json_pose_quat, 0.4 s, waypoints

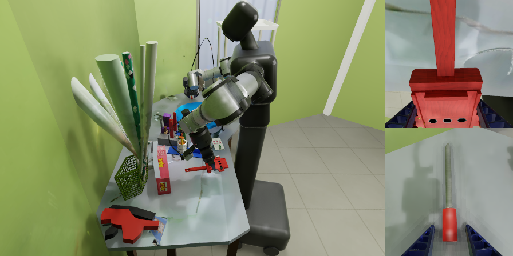R 406 -556 17, 17 -64 -75, -96 -26 0, 37. L 125 300 106, -27 -10 -96, 35 -94 0, 66. Camera 58 1124 886, 17 -81 -57, -98 -20 0
{"right": {"position": [0.406, -0.556, 0.017], "rotation": [0.217, 0.744, -0.566, 0.281], "gripper": 0.037}, "left": {"position": [0.125, 0.300, 0.106], "rotation": [0.028, 0.974, 0.173, -0.146], "gripper": 0.066}}

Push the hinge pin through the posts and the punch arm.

{"right": {"position": [0.408, -0.559, 0.016], "rotation": [0.218, 0.744, -0.566, 0.282], "gripper": 0.038}, "left": {"gripper": 0.025}}
